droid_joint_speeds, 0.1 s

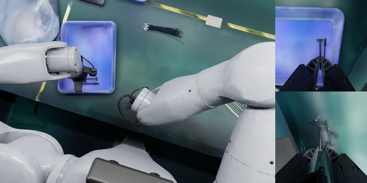R joints -163 91 128 -121 130 24 -29, 198 -7 40, 1 0 -100, 96 -28 1, 15. L joints -15 -17 55 -120 -38 48 -26, 254 288 38, 0 0 -100, -95 -30 0, 3. Camera 146 15 855, 15 4 -99, 29 -96 0

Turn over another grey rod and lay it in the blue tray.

[-0.05, 0.33, -0.23, 0.18, 0.05, -0.33, 0.17, 0.83, 0.24, -0.24, -0.06, 0.18, -0.15, -0.12, 0.17, 1.00]
